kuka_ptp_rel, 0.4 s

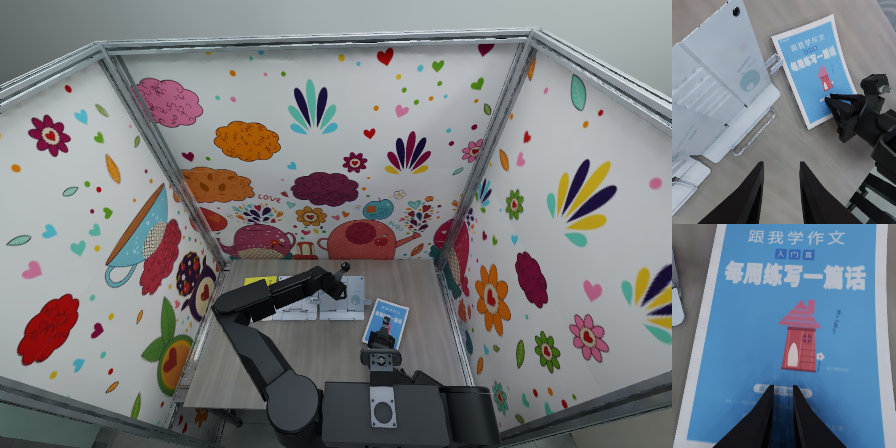R joints -12 8 59 -97 7 -76 77, 348 -71 28, 55 -16 -82, -30 -95 -2, 14. L joints 79 -42 -90 103 99 14 -60, 437 99 237, 6 -44 -90, -69 -67 28, 26. Camera -127 73 1254, 68 4 -73, 3 -100 -3

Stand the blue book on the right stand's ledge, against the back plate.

R: PTP_REL {A1 9.04, A2 -4.80, A3 -3.32, A4 -1.74, A5 10.55, A6 4.21, A7 0.97}
R: GRIP(14.1)
L: GRIP(26.1)
